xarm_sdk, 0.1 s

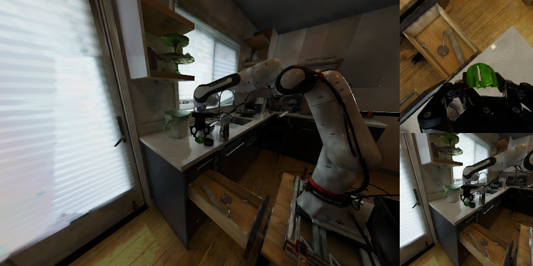R 626 143 97, -26 25 -93, 67 74 1, 57. Camera 159 659 413, 63 -69 -36, -74 -68 1
arm.set_servo_cartesian([626.1, 143.1, 97.2, 179.5, -21.0, 137.8])
arm.set_gripper_position(555)

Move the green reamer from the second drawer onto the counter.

arm.set_servo_cartesian([648.3, 144.2, 67.5, 180.1, -20.1, 131.3])
arm.set_gripper_position(172)
